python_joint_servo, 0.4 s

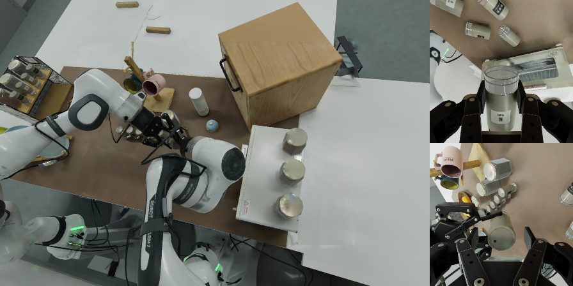R joints 30 -38 -34 -144 32 128 25, 444 -276 294, 28 70 -65, -53 -45 -72, 68. L joints -47 26 2 -75 -42 112 -98, 456 -240 265, -25 -59 -77, 92 -38 -1, 40. Camera 246 -572 936, 31 23 -92, 20 -96 -17
right.servo_j([0.528, -0.659, -0.593, -2.522, 0.565, 2.230, 0.428])
right.gripper.move(0.068)
left.servo_j([-0.817, 0.459, 0.037, -1.314, -0.735, 1.950, -1.715])
left.gripper.move(0.040)

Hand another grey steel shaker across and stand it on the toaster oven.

right.servo_j([0.526, -0.661, -0.591, -2.522, 0.565, 2.226, 0.432])
right.gripper.move(0.064)
left.servo_j([-0.817, 0.455, 0.037, -1.319, -0.735, 1.950, -1.715])
left.gripper.move(0.000)
